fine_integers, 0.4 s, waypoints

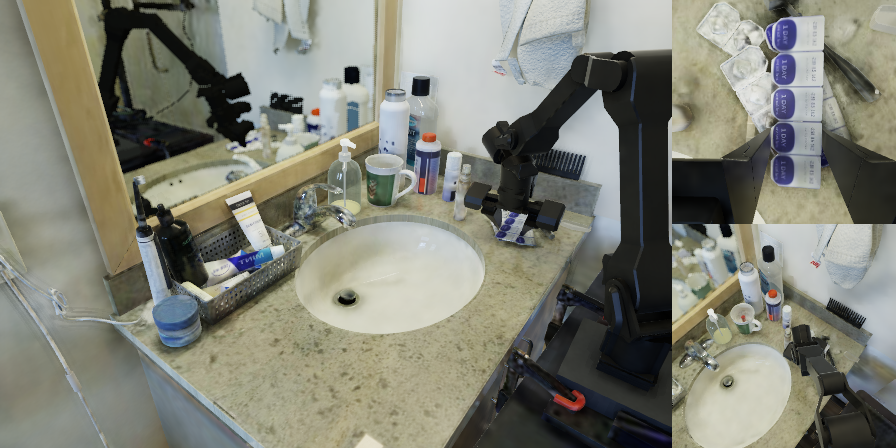R 266 -303 23, 3 -37 -93, -100 -7 -1, 41. Camera 37 577 524, 54 -67 -51, -78 -62 -1
26631,-30265,2339,20861,-19584,4105,4080

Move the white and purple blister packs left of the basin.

23166,-26293,9353,20837,-19518,4017,3101
